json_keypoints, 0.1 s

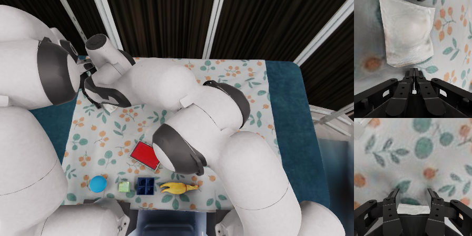R 527 267 17, 3 -4 -100, -80 -61 0, 45. L 448 370 21, -44 -37 -82, -66 -48 58, 1. Camera 88 7 851, 36 1 -93, 7 -100 2
{"right": {"points": [523.8, 271.2, 137.0, 552.7, 286.2, 17.0, 501.1, 246.9, 17.2]}, "left": {"points": [501.1, 414.4, 118.5, 440.8, 364.9, 26.7, 454.9, 375.2, 14.4]}}

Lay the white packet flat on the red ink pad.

{"right": {"points": [522.6, 270.4, 140.0, 551.1, 285.2, 19.9, 499.6, 246.1, 20.3]}, "left": {"points": [501.1, 414.4, 118.5, 441.2, 365.3, 26.3, 454.4, 374.9, 14.8]}}
